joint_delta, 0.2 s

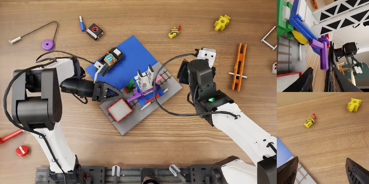R joints 22 79 37 4 21 25, 372 -167 145, 81 -7 -58, -17 -98 -13, 65. L joints 2 121 65 -73 74 61, 273 95 112, -13 -97 -21, -39 -14 91, 23. Camera 29 21 890, 31 1 -95, -1 -100 -1

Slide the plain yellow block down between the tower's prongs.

R454534535487473514499 L500500500500500500499
